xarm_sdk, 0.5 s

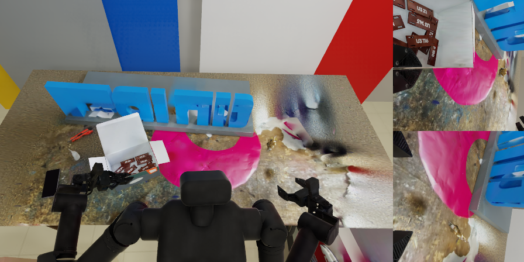R 266 -444 160, 75 31 -59, 38 -93 -1, 103. L 281 345 160, 32 -78 -54, -92 -39 1, 2. Camera -156 29 1258, 55 -2 -83, 0 -100 2
right.set_servo_cartesian([266.0, -444.0, 160.1, -179.3, -53.9, 21.8])
right.set_gripper_position(850)
left.set_servo_cartesian([280.6, 345.1, 160.1, 178.6, -57.4, -65.9])
left.set_gripper_position(19)

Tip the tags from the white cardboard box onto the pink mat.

left.set_servo_cartesian([282.4, 347.0, 162.4, 179.5, -57.7, -66.1])
left.set_gripper_position(0)
